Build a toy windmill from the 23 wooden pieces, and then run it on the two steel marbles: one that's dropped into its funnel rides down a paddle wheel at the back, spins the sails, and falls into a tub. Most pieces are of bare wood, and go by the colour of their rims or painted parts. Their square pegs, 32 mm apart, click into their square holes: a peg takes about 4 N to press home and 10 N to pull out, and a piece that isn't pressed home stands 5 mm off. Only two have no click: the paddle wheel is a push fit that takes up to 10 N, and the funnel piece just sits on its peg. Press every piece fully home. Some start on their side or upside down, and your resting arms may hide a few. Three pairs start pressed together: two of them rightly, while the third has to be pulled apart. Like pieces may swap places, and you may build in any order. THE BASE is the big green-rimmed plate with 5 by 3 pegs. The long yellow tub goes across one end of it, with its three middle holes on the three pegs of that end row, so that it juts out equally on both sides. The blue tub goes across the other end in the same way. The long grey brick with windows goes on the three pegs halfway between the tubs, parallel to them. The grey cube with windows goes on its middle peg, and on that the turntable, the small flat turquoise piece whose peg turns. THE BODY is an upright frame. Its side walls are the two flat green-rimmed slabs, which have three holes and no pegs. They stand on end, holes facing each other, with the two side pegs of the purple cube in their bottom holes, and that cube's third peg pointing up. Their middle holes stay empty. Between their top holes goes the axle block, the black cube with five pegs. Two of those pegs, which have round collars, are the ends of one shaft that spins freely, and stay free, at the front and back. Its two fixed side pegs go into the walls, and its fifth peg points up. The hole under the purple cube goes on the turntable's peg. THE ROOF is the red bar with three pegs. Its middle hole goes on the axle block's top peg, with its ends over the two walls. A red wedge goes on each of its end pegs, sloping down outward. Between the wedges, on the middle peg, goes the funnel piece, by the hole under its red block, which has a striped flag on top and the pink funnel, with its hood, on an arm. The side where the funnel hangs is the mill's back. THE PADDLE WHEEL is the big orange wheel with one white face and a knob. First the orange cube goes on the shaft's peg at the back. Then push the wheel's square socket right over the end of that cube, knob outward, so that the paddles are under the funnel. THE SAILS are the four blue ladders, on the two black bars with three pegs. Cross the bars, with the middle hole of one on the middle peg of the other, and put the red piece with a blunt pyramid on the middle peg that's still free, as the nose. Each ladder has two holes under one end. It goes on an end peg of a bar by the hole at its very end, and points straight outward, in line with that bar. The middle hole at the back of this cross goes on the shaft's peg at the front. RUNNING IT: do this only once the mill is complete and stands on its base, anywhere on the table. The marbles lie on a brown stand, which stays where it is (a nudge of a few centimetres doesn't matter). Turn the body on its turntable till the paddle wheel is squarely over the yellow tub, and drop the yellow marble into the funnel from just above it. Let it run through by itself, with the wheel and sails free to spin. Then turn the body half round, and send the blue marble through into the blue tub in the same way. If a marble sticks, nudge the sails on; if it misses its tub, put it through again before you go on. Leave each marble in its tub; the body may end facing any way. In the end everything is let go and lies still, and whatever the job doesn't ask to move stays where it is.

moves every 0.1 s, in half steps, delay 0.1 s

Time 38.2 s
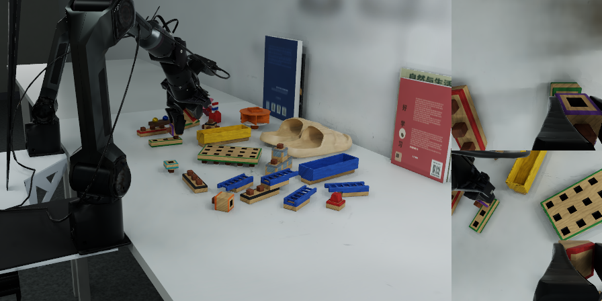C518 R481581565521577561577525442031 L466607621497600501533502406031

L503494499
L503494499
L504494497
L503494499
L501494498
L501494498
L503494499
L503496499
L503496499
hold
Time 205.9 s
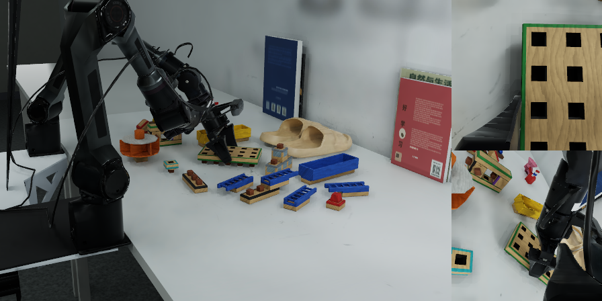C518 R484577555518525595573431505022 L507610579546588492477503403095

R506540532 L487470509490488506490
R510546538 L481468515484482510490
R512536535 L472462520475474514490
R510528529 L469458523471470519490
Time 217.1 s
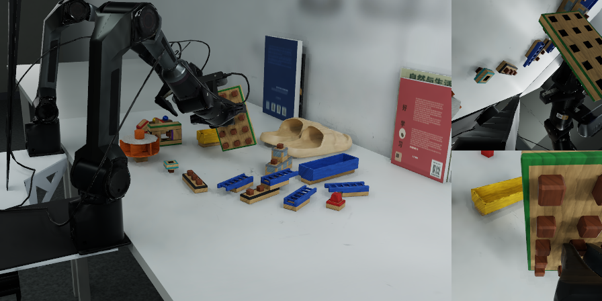C518 R506586570538545580592478468013 L477576589546543422569428500098

R548482493511538537490
R546484492511536537490
R543488490511536537490
R540490491511536537490
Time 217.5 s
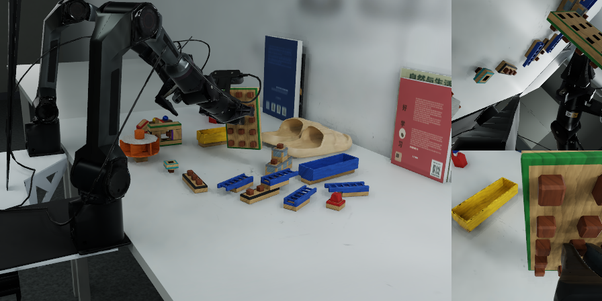C518 R512585569544551574587498450013 L477576589546543422569428500098

R538492492511536537490
R536496491510538538490
R534498490512538539490
R529498490512536539490
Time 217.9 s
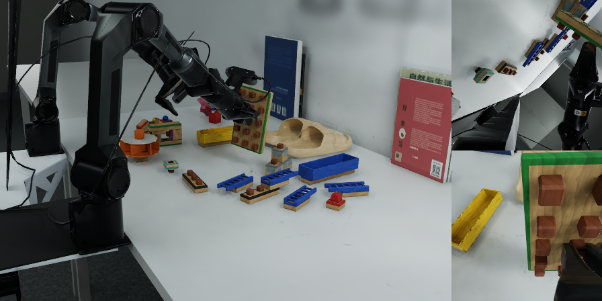C518 R516585567547557567573518434013 L477576589546543422569428500098

R527498491513536537490
R524498492513536537490
R523498494513536537490
R521498493513536537490
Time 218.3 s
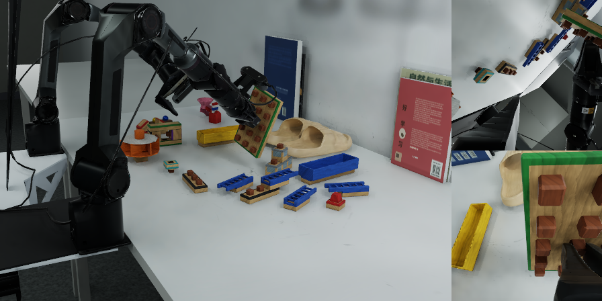C518 R518586565547563561554535423013 L477576589546543422569428500098

R520498492513536537490
R517498493514536536490
R514498494512536535490
R512498495513536537490
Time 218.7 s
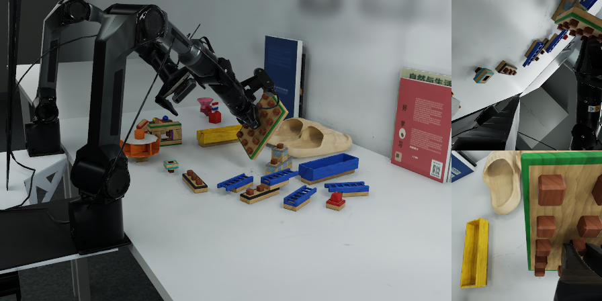C518 R519587564546568557532547418013 L477576589546543422569428500098

R510498494511536537490
R507498495511534537490
R504498496513534537490
R504498496513534537490
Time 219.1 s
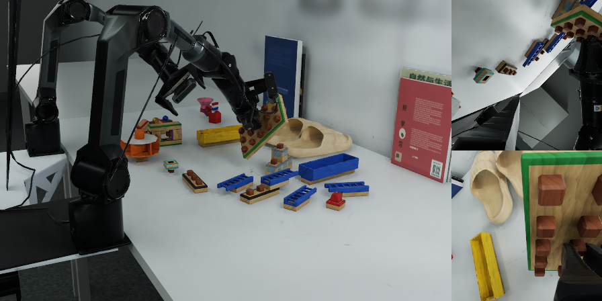C518 R519588563541575552502556417013 L477576589546543422569428500098

R502498496513536537490
R499498497511536537490
R496498498510536538490
R496498500510534538490
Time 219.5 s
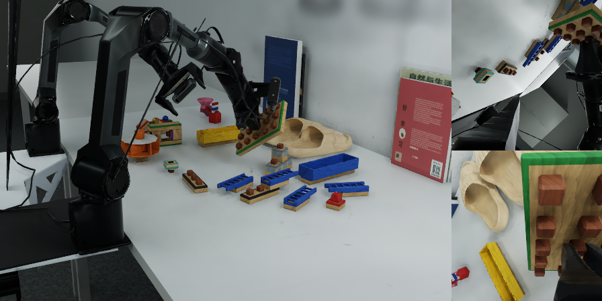C518 R517588563535580549475558423013 L477576589546543422569428500098

R493496501510534538490
R491496500510534538490
R488496501510534538490
R486498502509534540490
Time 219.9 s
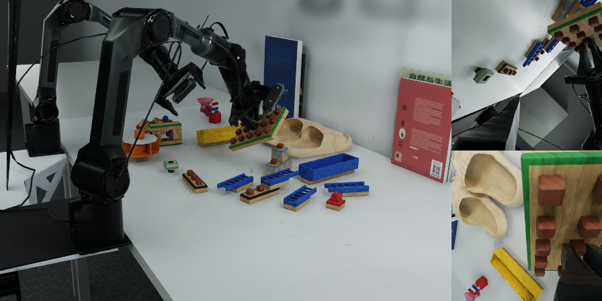C518 R515587564527584547449554433013 L477576589546543422569428500098

R486498502509534540490
R483496503509534540490
R480498504506534541490
R480498504506532541490
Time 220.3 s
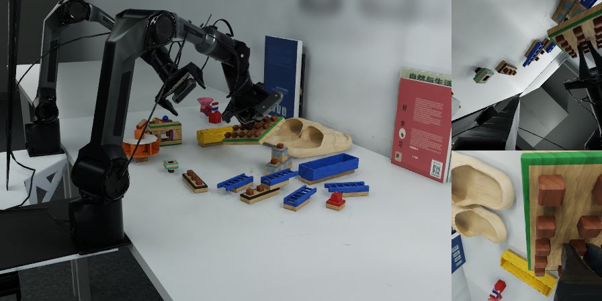C518 R512587564518587546427544447013 L477576589546543422569428500098

R478500505506532543490
R478500505506532543490
R476504508506532543490
R476510508503532544490
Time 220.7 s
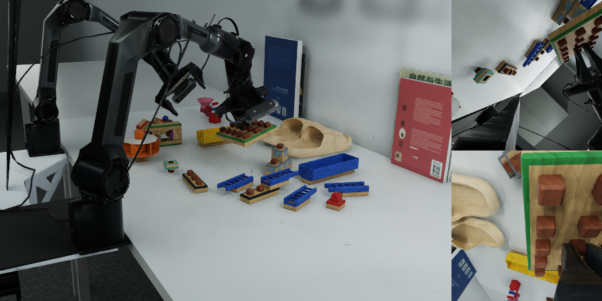C518 R508587566507588547412527462013 L477576589546543422569428500098

R476536508504530542490
R479554507504528538490
R482558505503522530490
R489554504500518522490
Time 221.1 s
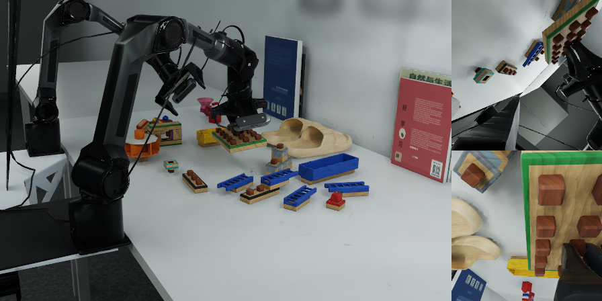C518 R504594567497588547403509476013 L477576589546543422569428500098

R495546502501514516490
R497538501501510512490
R497532501502508510490
R498526499501508507490
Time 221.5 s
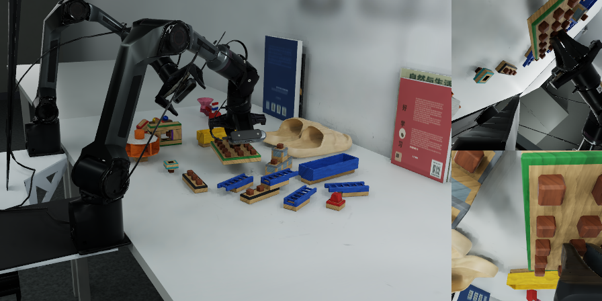C518 R503601568494588547402503482013 L477576589546543422569428500098

R500518500501506507490
R500516500500504504490
R500518500
R501520498
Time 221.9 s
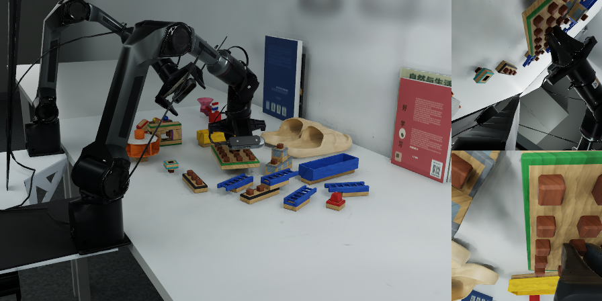C518 R503603568494588548401502485013 L477576589546543422569428500098

R498520499
R498516499
R498508499
R498504499
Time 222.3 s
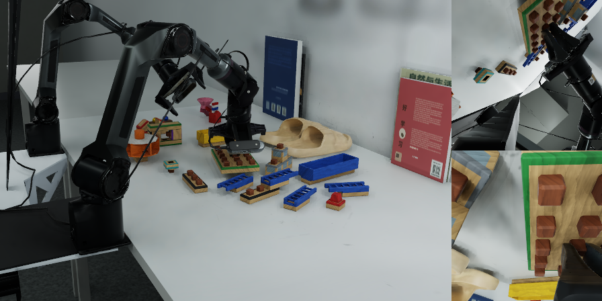C518 R503606568494588548401502485013 L477576589546543422569428500098

hold
hold
hold
R498504499
hold
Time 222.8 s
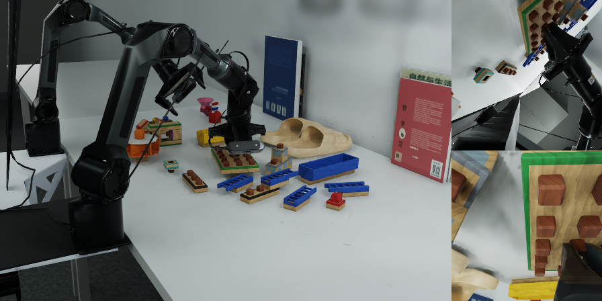C518 R503606568494588548401501485013 L477576589546543422569428500098

hold
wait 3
R498506499
R500512500
R500514500
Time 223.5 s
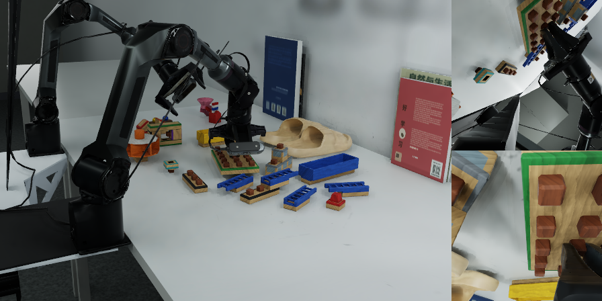C518 R503607568493588548401500485013 L477576589546543422569428500098

R502512501
R504510502
R505508503
R505506503
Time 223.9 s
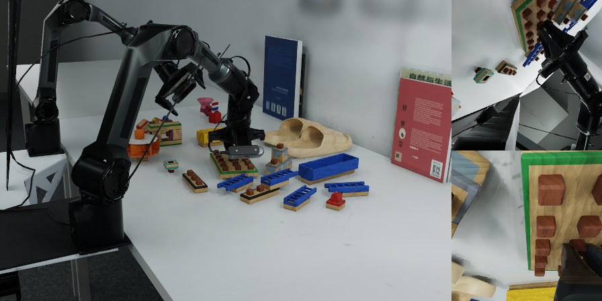C518 R502609567492588547401500485013 L477576589546543422569428500098

R505504503
R505502503
R505500503
R504500502
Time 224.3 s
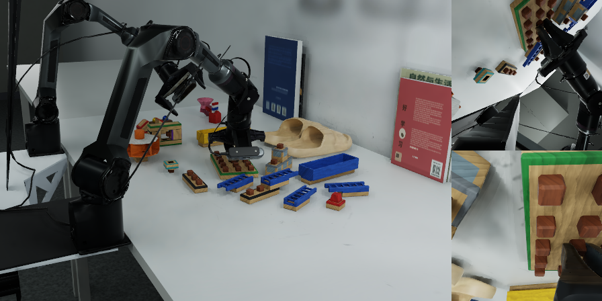C518 R503609567492588547401500485013 L477576589546543422569428500098

R504500502
R504500502
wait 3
R502500501500502500514 L502504501506502501500
R500500500500502500508 L504506504511504501500
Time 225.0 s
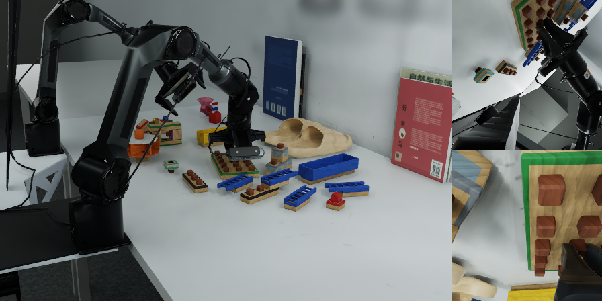C518 R503609568493588548401500485015 L477576589546544423569428500098

R500500500499500502505 L508512511521510502470
L510516516528512503470
R498486490 L516524521536514504483
R503470481 L520532528541516507500
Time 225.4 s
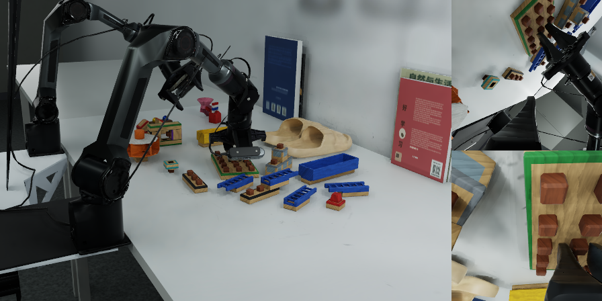C518 R504609568494588548401501486021 L479576592541554426568428485070

R506462478500490496500 L523538534546516507500
R508458479498478490500 L526538537548516506500
R510466485497464483500 L526538537548514506500
R512472488495456478500 L527538540549514504500
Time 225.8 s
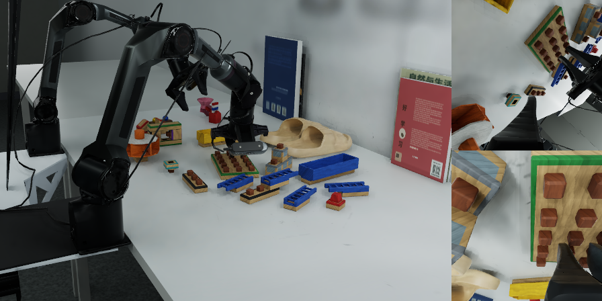C518 R505605565493587548402502481021 L481579597533570437567435463070

R516478490496452476527 L527536540549514504500
R516482490494450477527 L529534541549516504500
R517486488494450477514 L531532542547516503500
R517492488493450479500 L531530542547516503500
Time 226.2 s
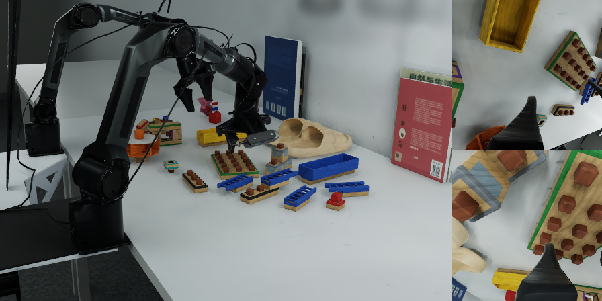C518 R507601564492589545412515455047 L485583605525587457562452438070

R518496486493450479500 L529528541549514504500
R518496486491450478500 L529528541550514502500
R518496486491450478500 L531526542550514502500
R520494487491450478500 L531526542548516502500
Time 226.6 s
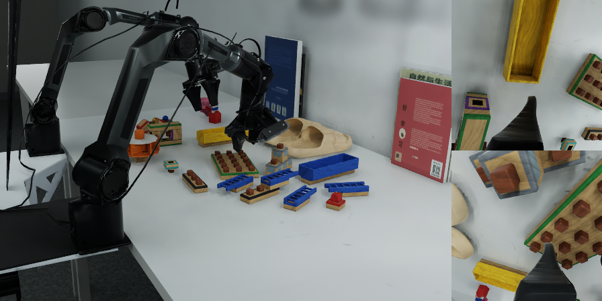C518 R510600563492591541429523434047 L489586612521596480556472422070

R520494487494450477500 L533526541548516502500
R520494487494450477500 L536526540548516502500
R520496487494450477500 L539530535543514499500
R520494487491450478500 L540534528537512498500
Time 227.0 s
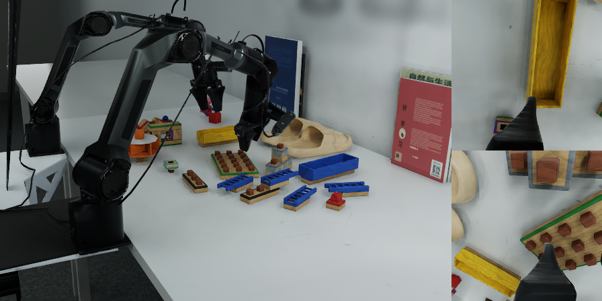C518 R513599562493592538449529419047 L492589618518598501550492414070

R520494487491450478500 L533538519522508495500
R520494486491452478500 L529540510511504496500
R520494486492452476500 L521530503504502496500
R522494486492452476500 L512522499
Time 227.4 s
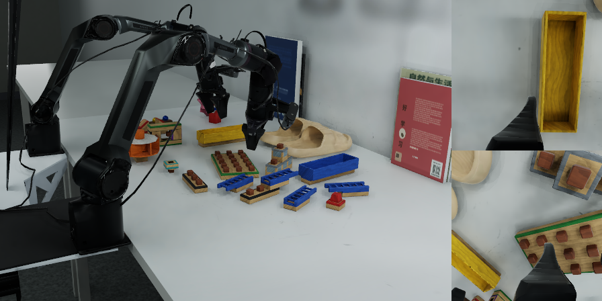C518 R516597560495594533478531408047 L496594621519598511546502411070

R521492488492450476500 L508516497
R521492488491450478500 L508514497
R522492486491450478500 L506514496
R522492486491452478500 L506514496
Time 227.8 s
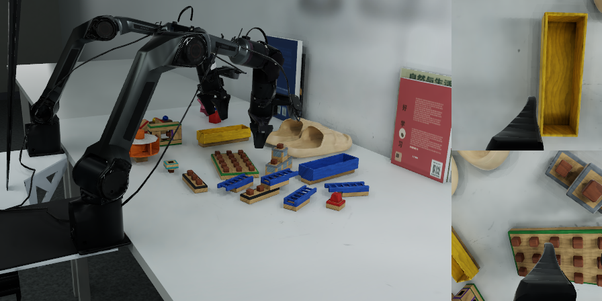C518 R519596559498596530507530405047 L497594622519597512546502411070

R524492487491452478500 L506512496
R524492487492452476500 L504510497
R524492487492450476500 L501506498
R524492487491450478500
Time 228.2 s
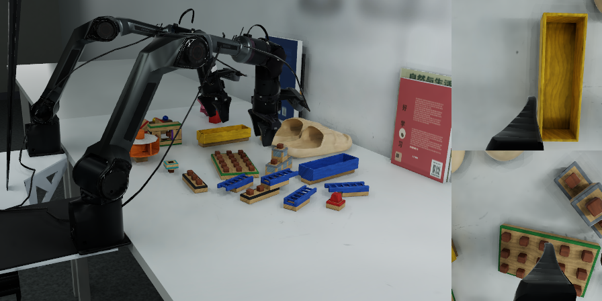C518 R523595558501596527531526408047 L497596621519597512546502411070

R524490487492450476500
R524490487491452478500
R523492489491452478500
R523490489492452476500
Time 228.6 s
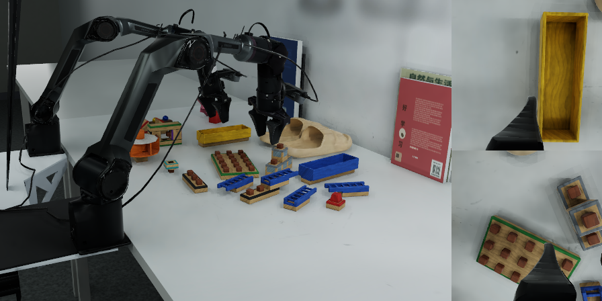C518 R526594557505597526557519420047 L497596621519597512546502411070

R523494489492452476500
R525494490492452476500
R527500495493458479500
R525506499495466482500
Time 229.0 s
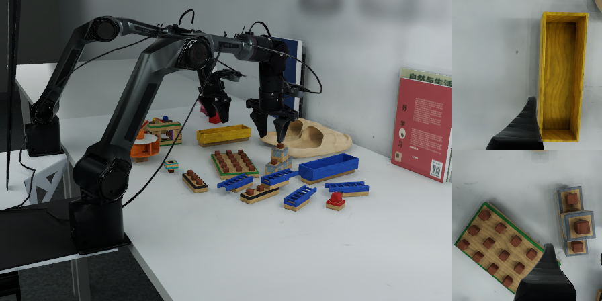C518 R530593555509597524579508439047 L497596621519597512546502411070

R521508499496478485500
R518510500498488490500
R513514500499494493500
R509520500497496496500
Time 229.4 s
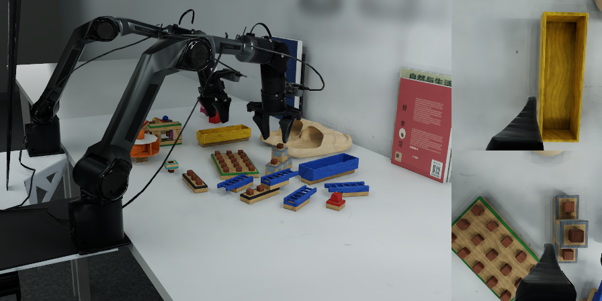C518 R532595556512596525584504446047 L497596621519597512546502411070

R509522500
R507516499
R505508498
R505504498
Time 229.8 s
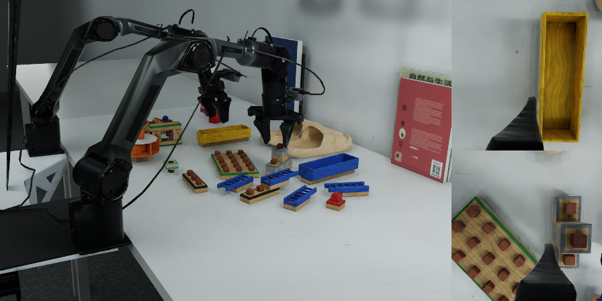C518 R533597556511596525584504446047 L497596621519597512546502411070

R505502498
R505502498
R505502498
R504502497
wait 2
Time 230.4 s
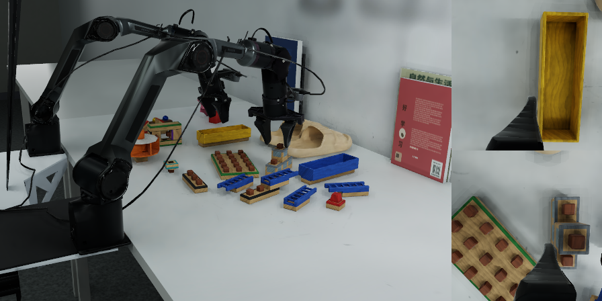C518 R533597556512596524585503447047 L497596621519597512546502411070

hold
hold
R503518504
R505532507501498498500
R507538508
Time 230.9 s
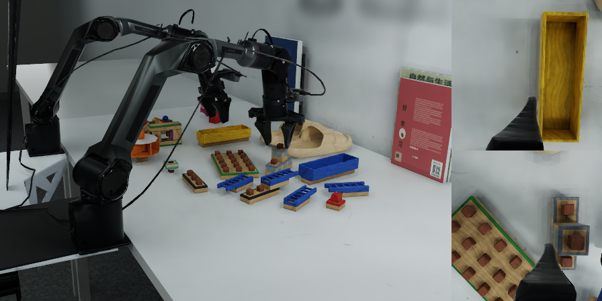C518 R534599556513596524585502447047 L497596621519597512546502411070

R505538507
R503530508
R503522508
R501516507
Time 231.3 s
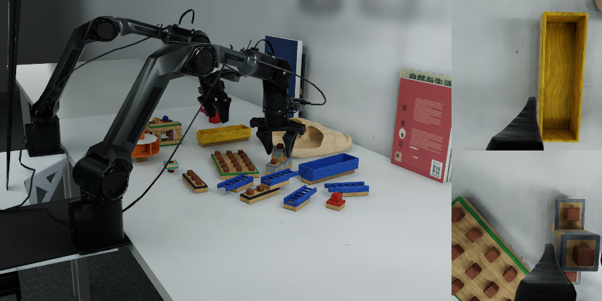C518 R535605557513596524585501448047 L497596621519597512546502411070

R500516509
R498516508
R498514508
R498512508
